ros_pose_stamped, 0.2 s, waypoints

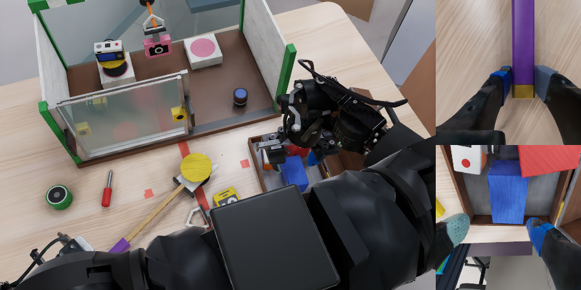R 221 -188 83, -10 6 -99, -14 -99 -4, 60. L 166 229 25, 29 -52 -80, -88 -47 -2, 20. Camera -51 66 787, 45 -16 -88, -34 -94 0
right_pose: {position: {x: 0.2206, y: -0.1876, z: 0.0825}, orientation: {x: -0.996, y: 0.068, z: 0.054, w: 0.025}}
right_gripper: {position: 0.0598}
left_pose: {position: {x: 0.1661, y: 0.2289, z: 0.0249}, orientation: {x: 0.814, y: -0.490, z: 0.272, w: 0.154}}
left_gripper: {position: 0.0199}

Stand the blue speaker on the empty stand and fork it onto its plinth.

right_pose: {position: {x: 0.2241, y: -0.1986, z: 0.0752}, orientation: {x: -0.994, y: 0.074, z: 0.085, w: 0.006}}
right_gripper: {position: 0.0595}
left_pose: {position: {x: 0.1663, y: 0.2288, z: 0.0251}, orientation: {x: 0.817, y: -0.487, z: 0.267, w: 0.155}}
left_gripper: {position: 0.0075}
